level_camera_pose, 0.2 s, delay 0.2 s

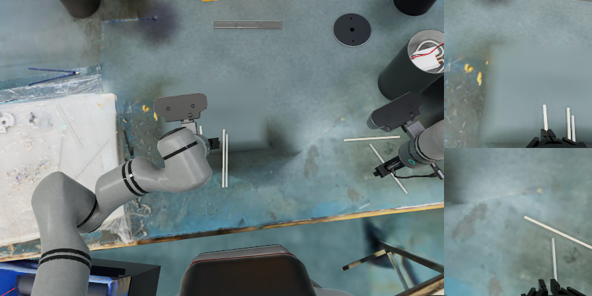R 332 810 148, 0 100 -1, 87 0 48, 13. L -94 805 210, -2 95 30, 100 0 9, 3. Camera 840, -5 97 24, 100 6 0
R583702287500600499587500548013 L476701303498595530600500509003

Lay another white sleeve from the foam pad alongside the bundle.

R587703287500600500587500550015 L481702302499595531600500504000
